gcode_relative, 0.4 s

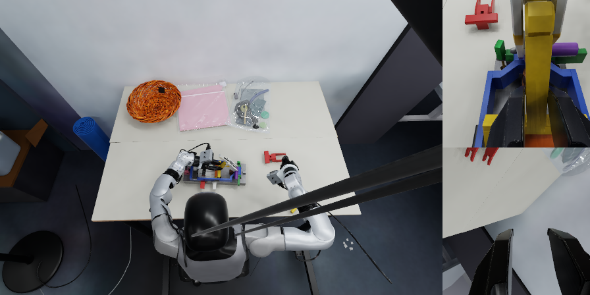R 313 -315 171, 80 -17 -57, 55 60 58, 25. L 331 -36 98, -9 -91 -40, -100 10 0, 14. Camera -104 -33 1046, 49 -1 -87, -5 -100 -2

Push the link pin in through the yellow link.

T1 G91 G1 X0.0 Y0.0 Z0.0 A0.0 B0.0 C0.0 S25.7
T2 G91 G1 X-0.5 Y-4.8 Z-4.1 A0.0 B0.0 C0.0 S10.2
